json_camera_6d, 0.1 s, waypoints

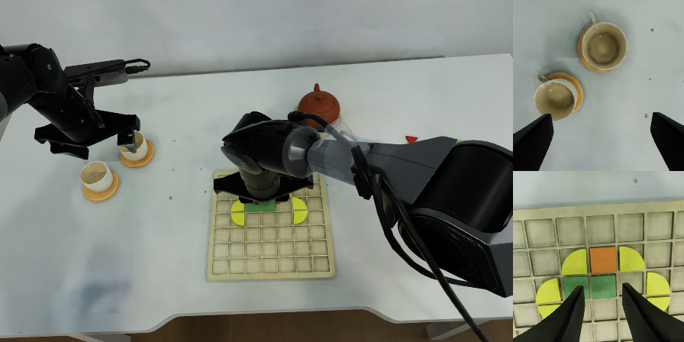R 19 48 674, 11 39 92, 99 -5 -9, 34. L -264 -41 652, 8 38 92, 99 -12 -4, 83. Camera 630, -7 -53 -84
{"right": {"position": [0.019, 0.048, 0.674], "rotation": [-0.007, -0.920, 0.392, 0.994, -0.048, -0.095], "gripper": 0.034}, "left": {"position": [-0.264, -0.041, 0.652], "rotation": [-0.100, -0.917, 0.386, 0.992, -0.124, -0.037], "gripper": 0.083}}

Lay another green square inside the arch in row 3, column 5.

{"right": {"position": [0.127, 0.042, 0.645], "rotation": [0.498, -0.776, 0.386, 0.860, 0.384, -0.337], "gripper": 0.035}, "left": {"position": [-0.264, -0.041, 0.652], "rotation": [-0.104, -0.917, 0.386, 0.991, -0.128, -0.039], "gripper": 0.084}}
